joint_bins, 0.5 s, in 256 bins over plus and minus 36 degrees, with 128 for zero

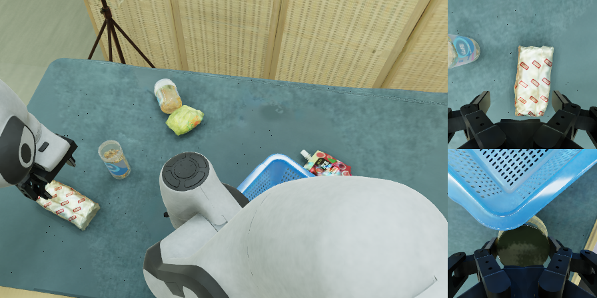R joints 14 6 27 -150 -6 155 77, 318 46 89, 0 0 -100, -96 -27 0, 64. L joints 11 -2 8 -152 0 151 80, 402 391 122, 1 0 -100, -96 27 -1, 82. Camera 100 -41 857, 51 7 -86, 14 -99 0

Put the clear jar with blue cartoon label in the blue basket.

133 122 132 130 135 121 131 62 108 144 106 177 125 95 37 233
